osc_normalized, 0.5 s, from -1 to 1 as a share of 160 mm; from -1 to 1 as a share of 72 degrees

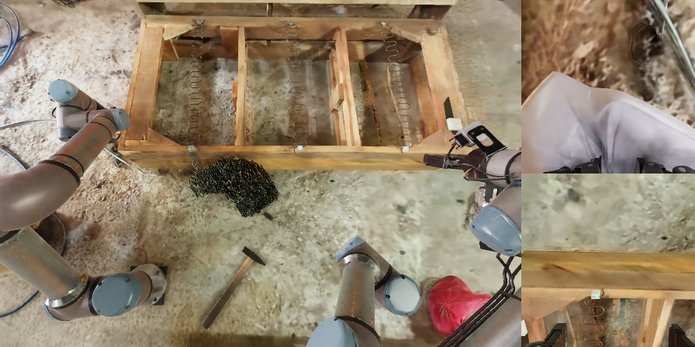R 371 -490 412, 45 2 -89, 0 100 2, 88. L 669 661 48, 17 7 -98, -39 92 0, 30. Camera 137 4 1044, 28 -1 -96, 0 -100 1

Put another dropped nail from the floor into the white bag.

[0.000, 0.000, 0.000, 0.000, 0.000, 0.000, -1.00, -0.144, -0.038, 0.534, -0.003, 0.009, -0.007, 0.60]
